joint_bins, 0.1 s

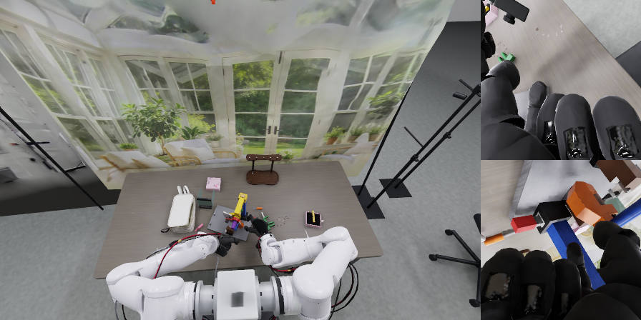R joints -32 -45 -31 -107 29 21 -68, 405 -60 110, 31 83 -47, -94 35 0, 27, tips -18 -132 206, -7 -161 199, -10 -118 108, 4 -116 106, 15 -113 97. L joints -117 38 158 -122 -88 41 42, 299 -3 128, 17 -98 -12, 14 14 -98, 24, tips -14 142 197, -3 160 185, -8 128 111, 4 125 96, 20 119 86. Camera -103 -8 1268, 65 -3 -76, -5 -100 -1

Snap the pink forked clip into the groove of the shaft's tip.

128 128 128 128 128 128 128 77 128 128 128 128 128 128 128 128 128 128 128 128 128 128 128 128 128 128 128 128 128 128 72 128 128 128 128 128 128 128 128 128 128 128 128 128 128 128
